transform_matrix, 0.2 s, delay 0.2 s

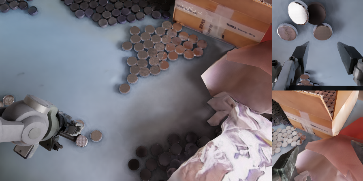R 541 -321 294, 78 25 -57, 28 -96 -3, 88. L 365 233 49, 31 -15 -94, 43 90 0, 47. Camera 102 13 977, 39 5 -92, 13 -99 0
right matrix: 0.553 0.283 0.784 0.541 0.135 -0.959 0.251 -0.321 0.822 -0.033 -0.568 0.294; gripper: 0.088
left matrix: -0.850 0.427 0.309 0.365 0.400 0.904 -0.148 0.233 -0.342 -0.003 -0.940 0.049; gripper: 0.047

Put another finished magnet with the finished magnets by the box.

left matrix: -0.850 0.427 0.309 0.365 0.401 0.904 -0.148 0.232 -0.342 -0.002 -0.940 0.021
